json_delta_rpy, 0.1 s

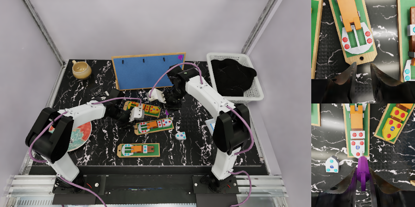R 317 -101 141, -6 44 -89, 98 20 3, 17. L 272 70 51, -4 -69 -72, -100 5 1, 22. Camera -124 -21 889, 54 -2 -84, 0 -100 2

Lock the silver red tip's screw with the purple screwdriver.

{"right": {"position": {"x": 0.3, "y": 0.1, "z": 0.7}, "rotation": {"roll": 0.1, "pitch": -0.2, "yaw": 0.0}, "grip": 0.01}, "left": {"position": {"x": 0.3, "y": -0.2, "z": 0.3}, "grip": 0.27}}
